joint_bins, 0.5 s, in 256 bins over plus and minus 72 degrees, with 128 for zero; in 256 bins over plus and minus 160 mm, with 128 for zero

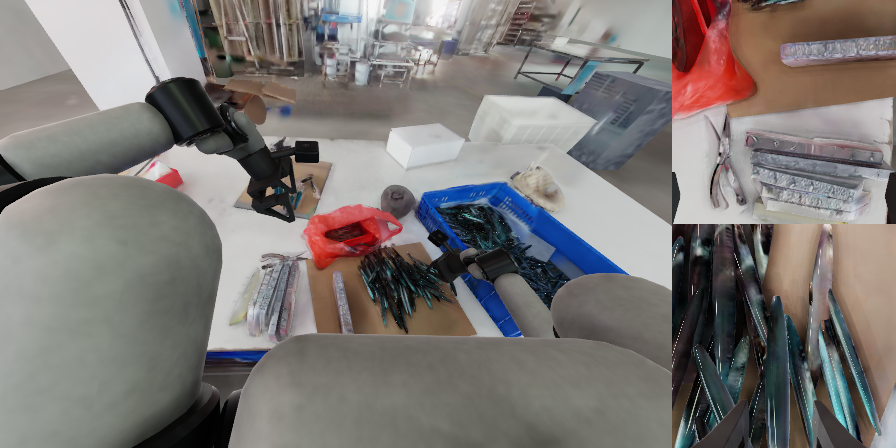R joints 18 41 6 -125 -7 55 -48, 463 -269 65, 39 30 -87, 59 -81 -1, 28. L joints -28 77 -13 -145 24 51 -70, 429 149 356, 4 -42 -91, -100 -10 0, 89. Torso joints 689. Base. Camera 65 62 676, 69 -2 -72, 1 -100 4

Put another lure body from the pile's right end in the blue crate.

126 127 126 132 128 126 129 81 128 128 128 128 128 128 128 254 128 128 128 128
